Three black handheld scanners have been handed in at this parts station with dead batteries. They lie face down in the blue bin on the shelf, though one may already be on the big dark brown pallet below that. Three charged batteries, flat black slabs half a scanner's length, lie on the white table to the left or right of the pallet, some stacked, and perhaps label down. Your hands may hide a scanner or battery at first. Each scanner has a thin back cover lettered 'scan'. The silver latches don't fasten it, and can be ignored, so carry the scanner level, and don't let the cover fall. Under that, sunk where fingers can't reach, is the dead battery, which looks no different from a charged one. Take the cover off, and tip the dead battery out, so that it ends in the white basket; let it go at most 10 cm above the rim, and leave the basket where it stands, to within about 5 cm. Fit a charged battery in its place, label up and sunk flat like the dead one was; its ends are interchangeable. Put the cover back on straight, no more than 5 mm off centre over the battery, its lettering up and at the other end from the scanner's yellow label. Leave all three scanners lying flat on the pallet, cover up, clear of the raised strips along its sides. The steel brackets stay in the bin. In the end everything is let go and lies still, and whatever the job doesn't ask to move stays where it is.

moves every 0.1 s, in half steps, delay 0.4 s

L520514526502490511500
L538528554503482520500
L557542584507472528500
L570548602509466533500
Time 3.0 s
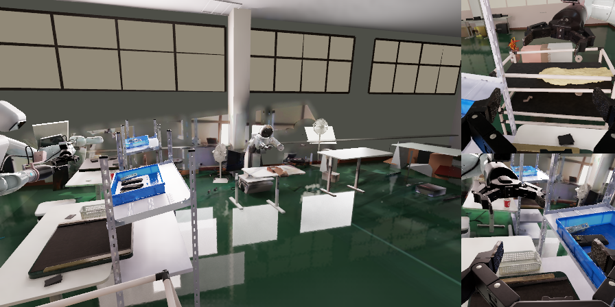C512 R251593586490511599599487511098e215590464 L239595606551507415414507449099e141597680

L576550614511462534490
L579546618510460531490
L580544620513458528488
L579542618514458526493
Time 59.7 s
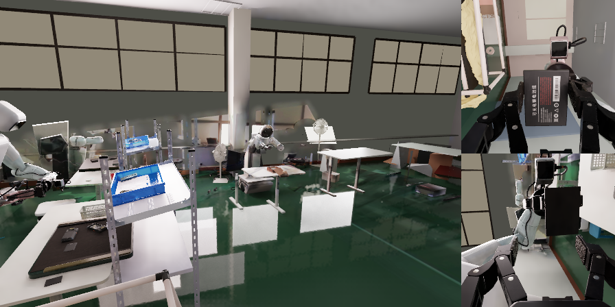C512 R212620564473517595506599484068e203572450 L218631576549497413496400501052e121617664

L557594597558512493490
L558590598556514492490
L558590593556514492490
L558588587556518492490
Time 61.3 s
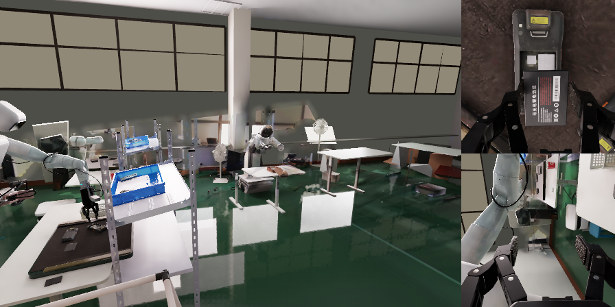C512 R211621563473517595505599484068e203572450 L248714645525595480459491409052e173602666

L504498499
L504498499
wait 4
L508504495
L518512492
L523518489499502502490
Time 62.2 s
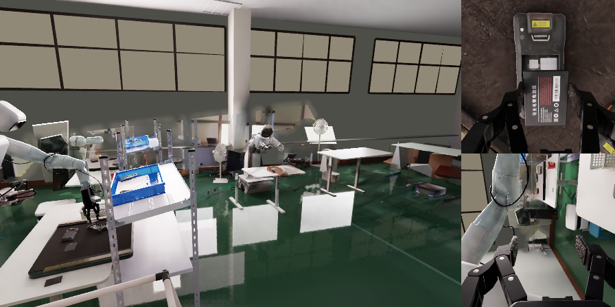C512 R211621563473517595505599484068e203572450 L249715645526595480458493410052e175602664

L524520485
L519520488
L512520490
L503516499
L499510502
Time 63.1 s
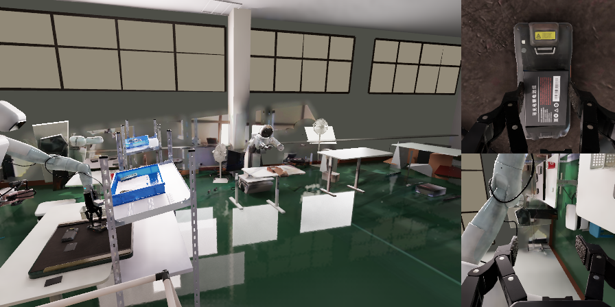C512 R211621563473517595505599484068e203572450 L254721644524595480457492410052e183602657

L492506505509500499490
L492506505510500497490
L492506504507500498490
L490506503507500498490
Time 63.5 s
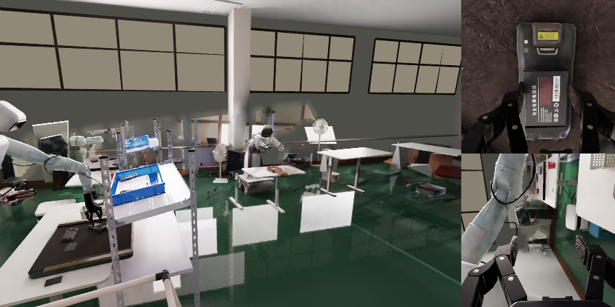C512 R211621563473517595505599484068e203572450 L254721644526595482457494410052e181603658

L493504502
L494504500
L495504502499500502514e503494503
L497502503499500502514
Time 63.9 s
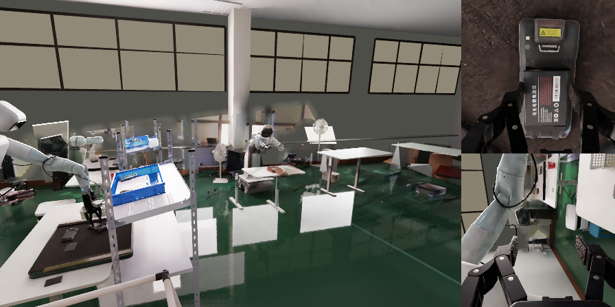C512 R211621563473517595505599484068e203572450 L253722645527595488458500409052e178605660

L501498504502500501512
hold
L497500497
L496502499
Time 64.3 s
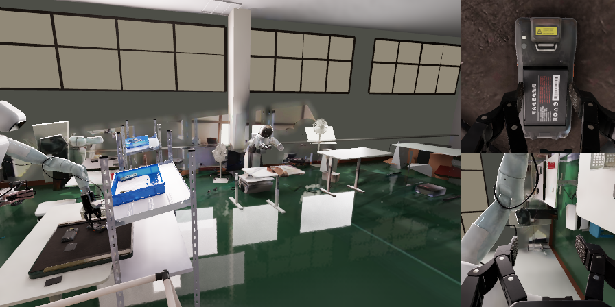C512 R211621563473517595505599484068e203572450 L252723645527596488458501409057e177605660

hold
hold
L500498500
L500492500
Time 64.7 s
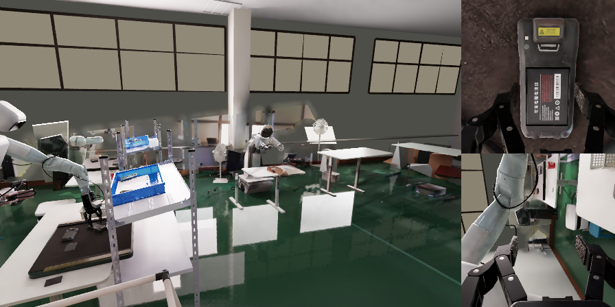C512 R211621563473517595505599484068e203572450 L253722645527596489458501409065e178605660

L500486500
L502480501
L501478503
L501486503
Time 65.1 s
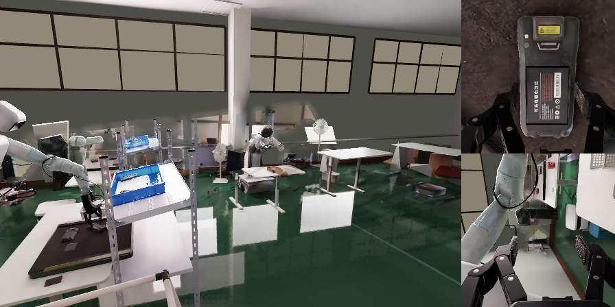C512 R211621563473517595505599484068e203572450 L252722645527596489458501409065e178604660

L501494504
hold
hold
hold
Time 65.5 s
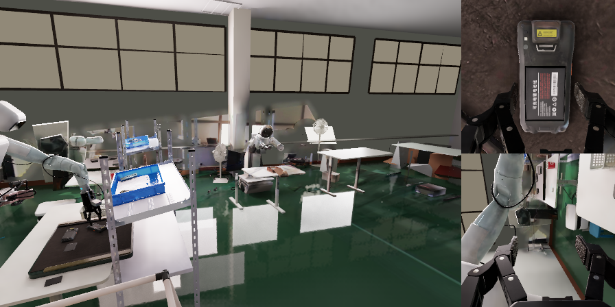C512 R211621563473517595505599484068e203572450 L253719645527596489458501409065e177603662

hold
L494494468498514499500
L490490435494526498500
L483490398492538497510
L475494380491546497510
L469502361489550496507
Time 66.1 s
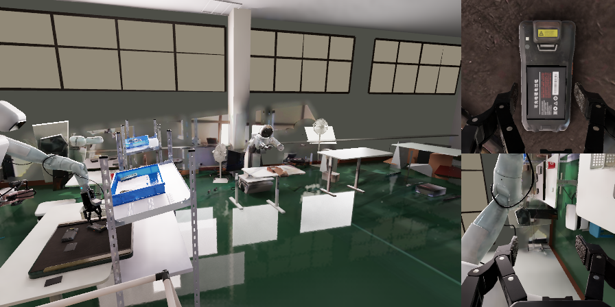C512 R211621563473517595505599484068e203572450 L253719645527596489458501409065e177603662

L471506358489550496500
L469510357489548494500
L471512362489546494500
L472514384491540495500
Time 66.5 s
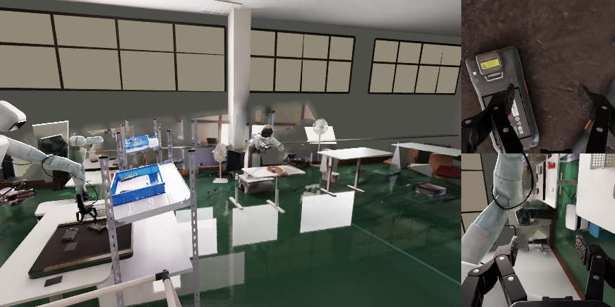C512 R211621563473517595505599484068e203572450 L249716625525594476432499426073e177604661

L478510401494532494500
L487506442495516496500
L494504475
L499502496
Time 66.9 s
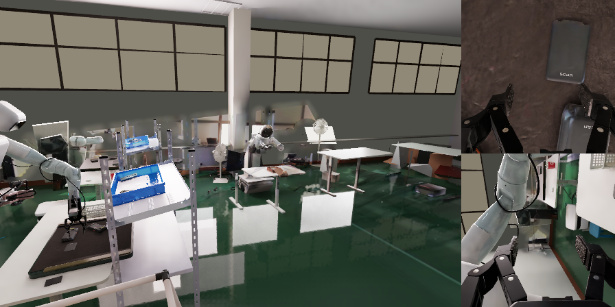C512 R211621563473517595505599484068e203572450 L244718602519592464413499451074e180607655

hold
L499500496
L499500496
hold
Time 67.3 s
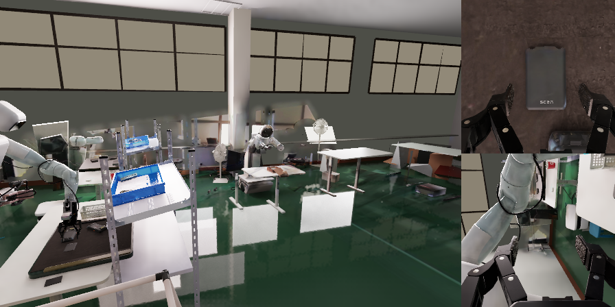C512 R211621563473517595505599484068e203572450 L241719590516590459407500464074e181610651

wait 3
L501516496
L502530494
L498538493502498501500
L497536490
L496526494
L496518499
L498508499499500502496
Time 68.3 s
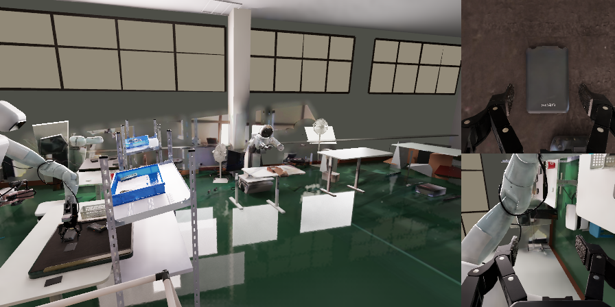C512 R211621563473517595505599484068e203572450 L242723589516590459407500463074e181611649

hold
hold
hold
hold
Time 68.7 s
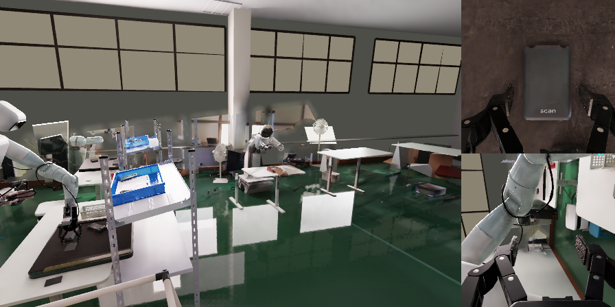C512 R211621563473517595505599484068e203572450 L241727588517590460407501463074e181613647

hold
L502500501500500500492
L502500501501500498492
L500500500500500500481
L500500500500500500485
L499502504500498500490
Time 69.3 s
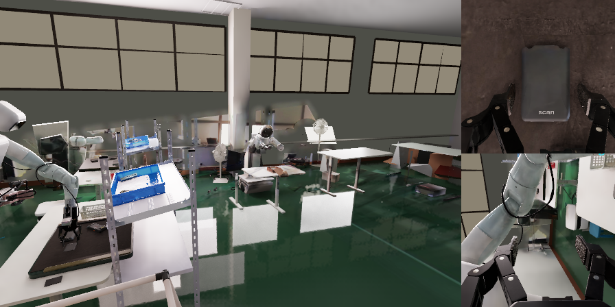C512 R211621563473517595505599484068e203572450 L241728588516590459407500463071e182613646

L497504503500500500495
L495504502
L496504501
L495504502
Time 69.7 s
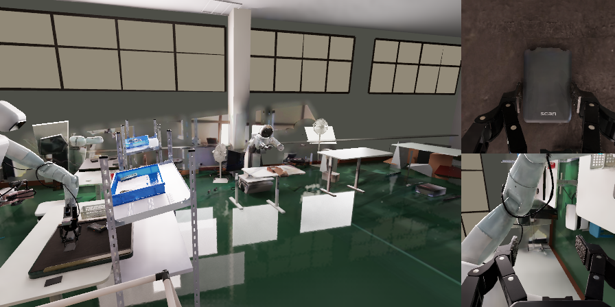C512 R211621563473517595505599484068e203572450 L242727588516590459407500462055e182613646

L495504502
L496504501
L496504501
L496502501
L496502501
L496504501
L496504501
L496502501
L496502501
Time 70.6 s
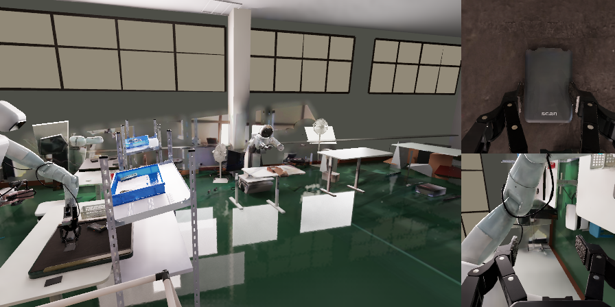C512 R211621563473517595505599484068e203572450 L242727588517590459407500462052e181613646

L496504501
L496504501
L496502501
L496502501
L496500501502500501504
L496498501
L495494502500502500516
L497490503500502500514
L502476501500502500515
L504464499499502497508
L507460505500502494505
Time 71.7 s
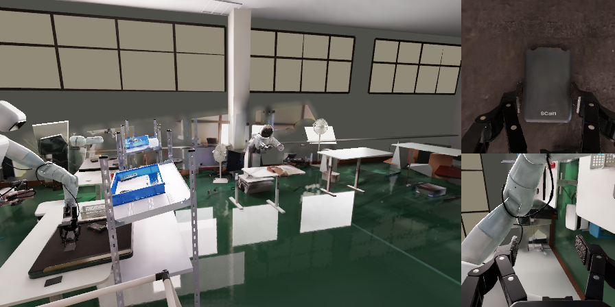C512 R211621563473517595505599484068e203572450 L242727588517590460407500462057e181613647

L500462511503502492500
L501476509502502494500
L505488504
L506494502e503490510
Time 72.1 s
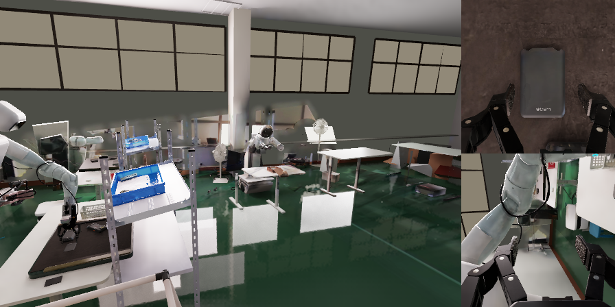C512 R211621563473517595505599484068e203572450 L240723588516590459407500463073e181612649

L505494498e504490508
L511490500
L511490498
L505494498
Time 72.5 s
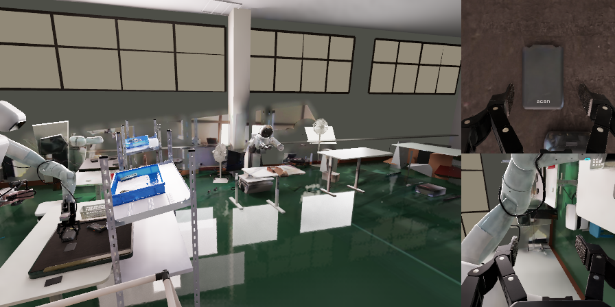C512 R211621563473517595505599484068e203572450 L239720589518590461407502463073e179611653

hold
hold
hold
hold
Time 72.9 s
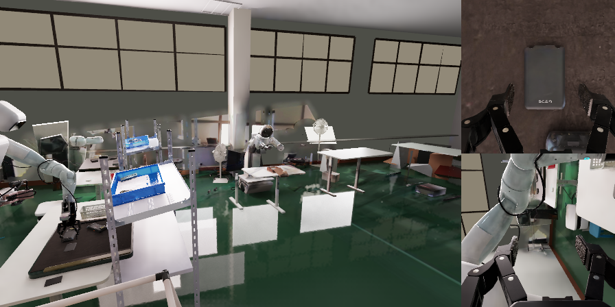C512 R211621563473517595505599484068e203572450 L240719589518590461407503463073e179610653

L503516497
L504532495
L499540491
L495540490
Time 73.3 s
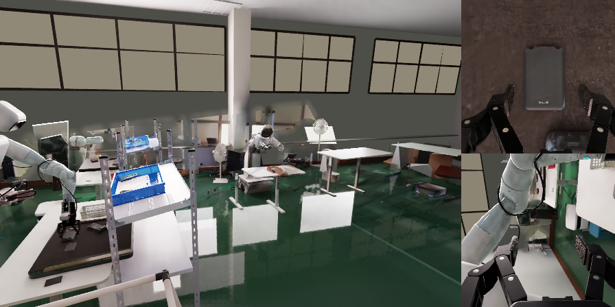C512 R211621563473517595505599484068e203572450 L240719589518590460407503463073e179610653

L496528492
L496518494
L498508495500498500496
L497504497
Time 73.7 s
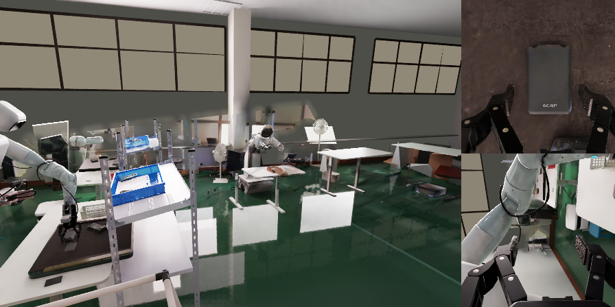C512 R211621563473517595505599484068e203572450 L242724589519590461407504464073e180611651

L497502497
L497504501
L497504501
L498504499
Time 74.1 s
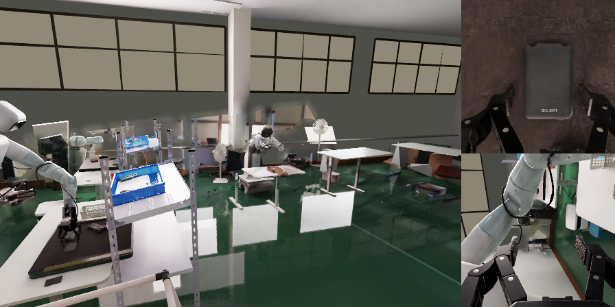C512 R211621563473517595505599484068e203572450 L242727588519590461407503463072e180613649

L498504499500500500492
L497502501500500500492
L498500499500500500481
L500500500500500500485
L500500500500500500490
L500500500500500500491
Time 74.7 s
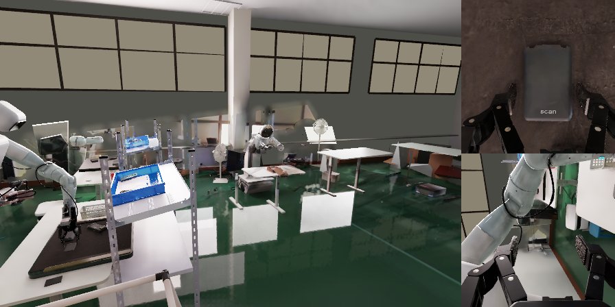C512 R211621563473517595505599484068e203572450 L241728588519590461407503463066e180613648

L500500500500500500491
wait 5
L500480500499498502490
L499460502
L513440528499486502490
L520430556499470504490
L527440603499460502490
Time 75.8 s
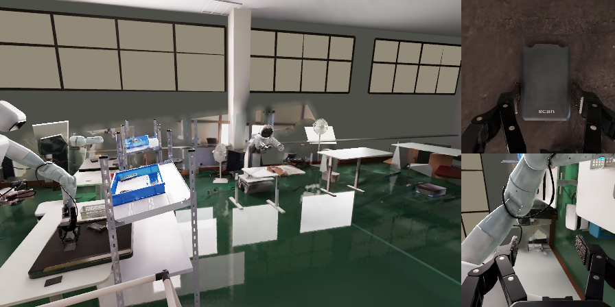C512 R211621563473517595505599484068e203572450 L241727588519590461407503462059e179613649

L528454634500454500490
L523480659503452499490
L518496664505454498490
L511512659503454497490
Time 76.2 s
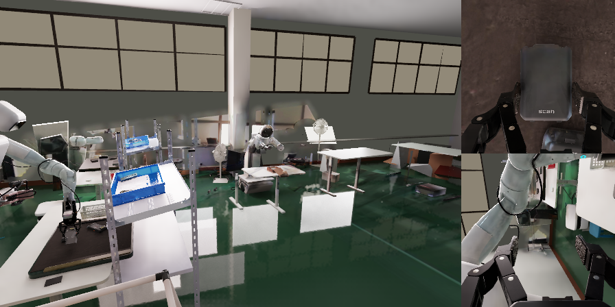C512 R211621563473517595505599484068e203572450 L242716594522590462414499448059e177609656

L508518648504458495490
L503524627503464497490
L501526604501470498490
L501516558500482500490
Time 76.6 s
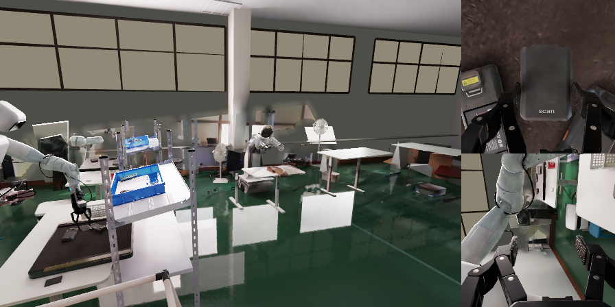C512 R211621563473517595505599484068e203572450 L248712622534590472436500423059e167605667

L499506521500494500490
hold
hold
hold
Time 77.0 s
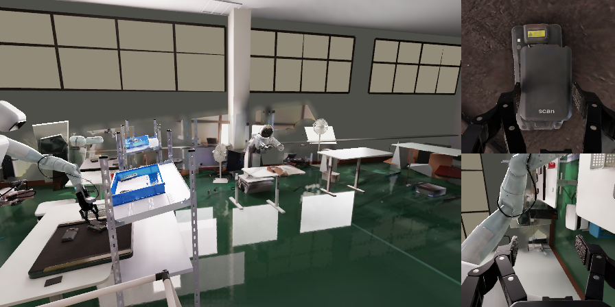C512 R211621563473517595505599484068e203572450 L249716645541589481455502411059e159605671

hold
hold
hold
hold
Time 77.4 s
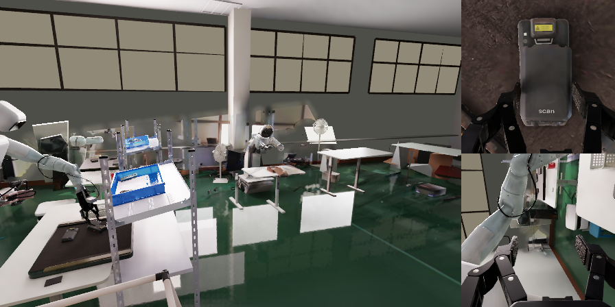C512 R211621563473517595505599484068e203572450 L249717646541589482456502410059e159605671

hold
L495512502
L492522504501498498490
L490528503
L491528501
L496520499
L499514496
L501506496
hold
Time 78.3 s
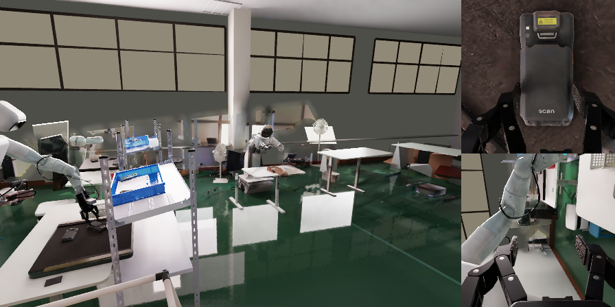C512 R211621563473517595505599484068e203572450 L248720647543589483457503410059e157607671

hold
hold
L501498498
L501496498
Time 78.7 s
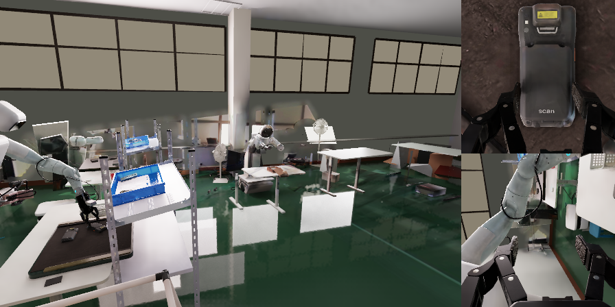C512 R211621563473517595505599484068e203572450 L248723647543589483457503410059e157608670

L501496498
L501496496
hold
L501500498
L500502500
L500504500
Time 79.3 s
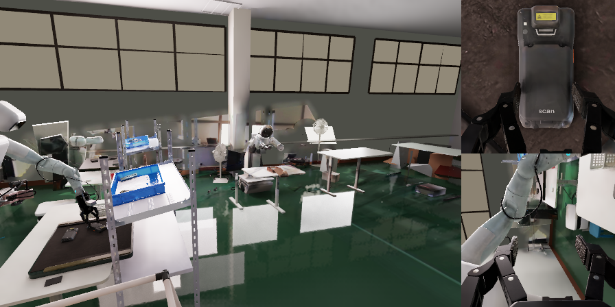C512 R211621563473517595505599484068e203572450 L248722647543589482457503410059e157608670

hold
hold
hold
hold
L498500499500500500506
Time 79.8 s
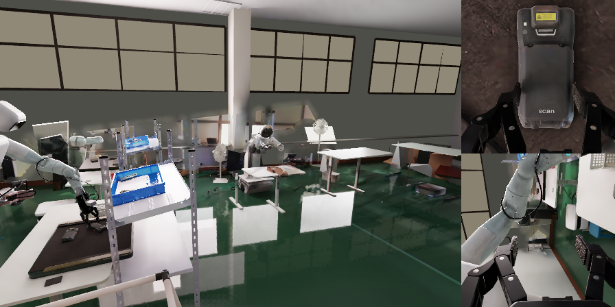C512 R211621563473517595505599484068e203572450 L248723647543589482457503410059e158608670

hold
hold
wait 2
L500500500500500500514
hold
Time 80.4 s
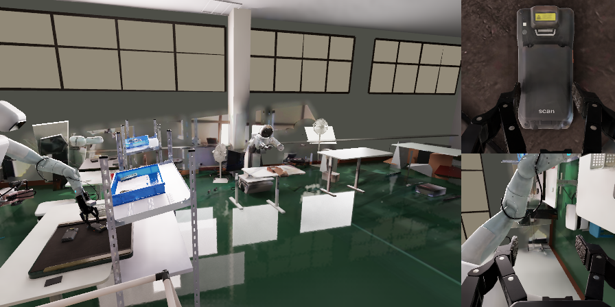C512 R211621563473517595505599484068e203572450 L248723647543589482457503410059e158608669

hold
L499500502500500500494
L499500502500500500491
L500500500500500500493
hold
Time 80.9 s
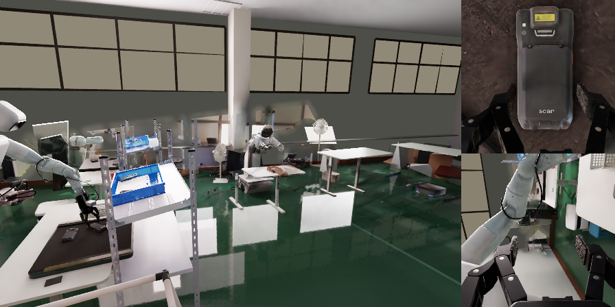C512 R211621563473517595505599484068e203572450 L248723646543589482457503410071e158608669

hold
hold
hold
L500498500500500500509
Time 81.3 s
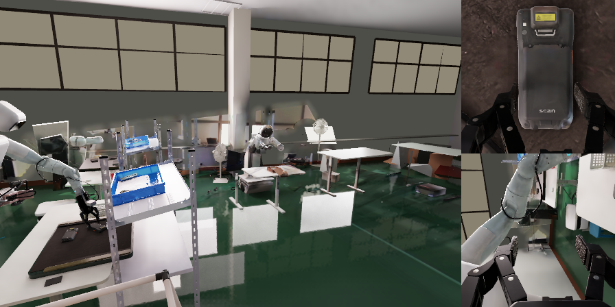C512 R211621563473517595505599484068e203572450 L248723647543589482457503410064e158608670

L500498500500500500509
L498486499500500500508
L497474501
L506444502496500499500
L513418500494500498500
L530384498491498497500
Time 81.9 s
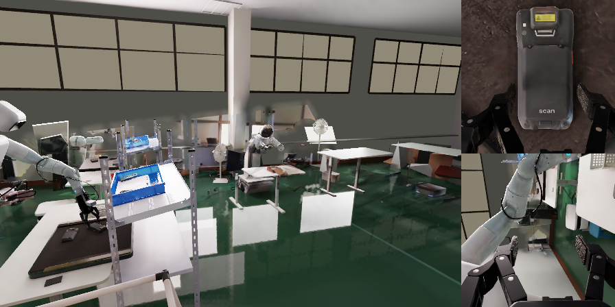C512 R211621563473517595505599484068e203572450 L248722646543589482457503410070e157608670

L541364493489500496500
L552352491489500494500
L557350491489500494500
L558348487490500492511
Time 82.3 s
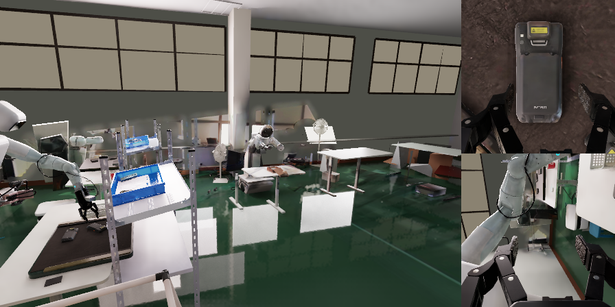C512 R211621563473517595505599484068e203572450 L248711644542588479458498409073e157603674

L560346486491500490511
L561348484492500487508
L564350481492498487500
L569356478495498483500
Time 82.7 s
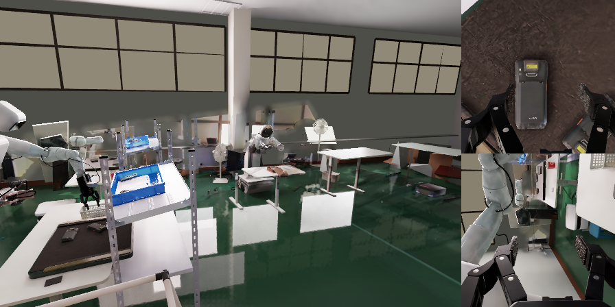C512 R211621563473517595505599484068e203572450 L256683640544585471458491410074e161592678

L581358476496496482500
L601384479498492476500
L621408482499488472500
L634454482499482472500
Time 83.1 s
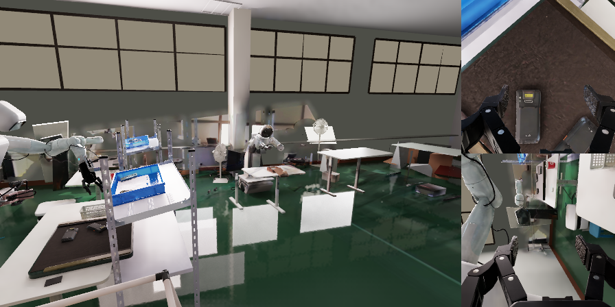C512 R211621563473517595505599484068e203572450 L267655637550580466458488410083e167582679

L643482479501478473500
L631518473507478475500
L617536464509478476500e552576425
L590540458511480481500e546578419
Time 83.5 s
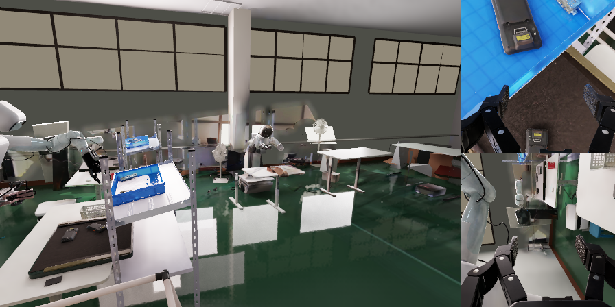C512 R211621563473517595505599484068e203572450 L289635635566569471465493406083e175578676

L566542452512482485500
L533524456507494492500
L505516462
L500504494
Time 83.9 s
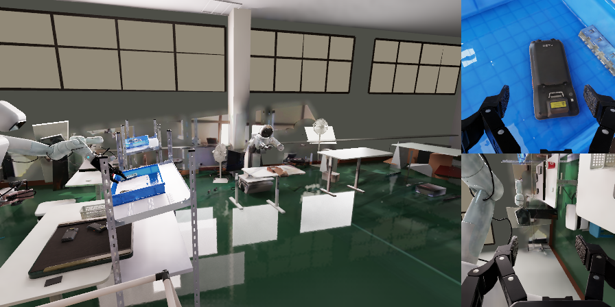C512 R211621563473517595505599484068e203572450 L316636637582557490485504401083e184588666

hold
hold
L511516504
L521532506
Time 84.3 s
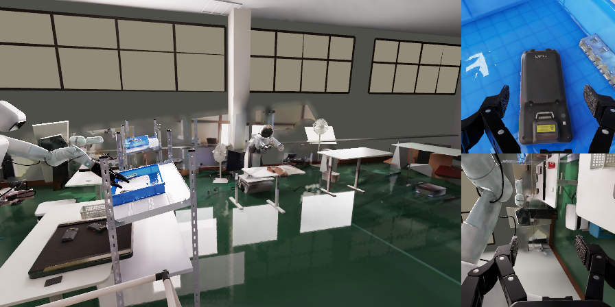C512 R211621563473517595505599484068e203572450 L322640630585553496490509401083e188595657

L528548504501498503500
L534554500
L534544493
L528534493e520490480
L517520493e514486490
